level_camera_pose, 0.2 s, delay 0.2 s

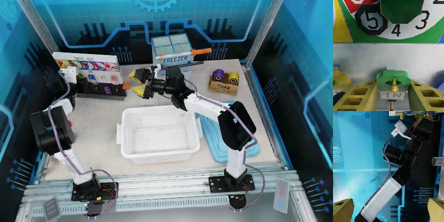R -139 645 543, -99 0 16, 0 100 0, 73. L -441 781 686, 8 34 94, 100 0 -8, 30. Camera 945, 0 85 53, 100 0 0
R465661386401500516500600500073 L390695421508534594600500492030

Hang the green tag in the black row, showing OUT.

R465661386401500516500600500074 L390695419508535593600499492024
